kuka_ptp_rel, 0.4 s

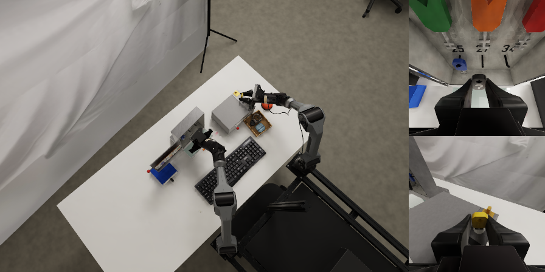R joints -31 120 -64 -76 -47 44, 503 -322 121, 80 46 -39, 49 -87 -1, 25. L joints -39 129 -100 50 41 -74, 513 42 113, 71 8 -70, 8 -100 -2, 25. Camera 189 252 1434, 21 -19 -96, -68 -73 -1

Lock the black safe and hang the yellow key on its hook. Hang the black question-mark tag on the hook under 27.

R: GRIP(0.0)
L: PTP_REL {A1 0.30, A2 0.31, A3 -0.27, A4 -0.21, A5 -0.12, A6 0.72}
L: GRIP(14.6)
